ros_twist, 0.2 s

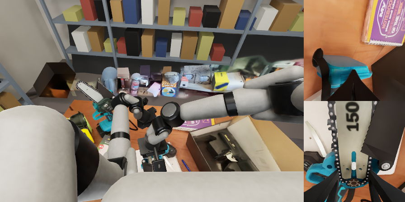R 335 60 106, -2 2 -100, -24 97 3, 40. L 503 35 88, 14 -61 -78, 7 -78 62, 0. Base. Camera 62 62 702, 70 0 -72, 0 -100 0

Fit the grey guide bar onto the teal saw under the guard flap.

right_twist: {linear: {x: -0.004, y: 0.002, z: 0.000}, angular: {x: 0.00, y: 0.00, z: 0.00}}
right_gripper: {position: 0.000}
left_twist: {linear: {x: -0.003, y: 0.000, z: 0.000}, angular: {x: 0.00, y: 0.00, z: 0.00}}
left_gripper: {position: 0.000}
cmd_vel: {linear: {x: 0.000, y: 0.000}, angular: {z: 0.00}}
